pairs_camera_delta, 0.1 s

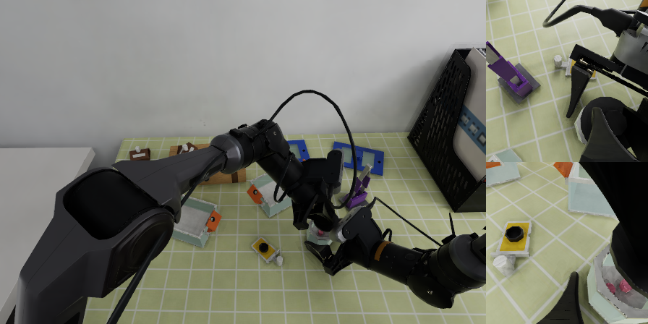R 171 156 592, -53 -7 84, 75 -51 43, 72. L 167 106 542, 64 65 41, -32 71 -63, 20. Camera 567, -3 -67 -74

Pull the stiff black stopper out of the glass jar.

R: position x=+4 y=-4 z=-11 rotation rx=+0.0 ry=-0.1 rz=+0.0 grip=+1 | L: position x=-3 y=-4 z=-3 rotation rx=-0.1 ry=-0.2 rz=-0.1 grip=-11
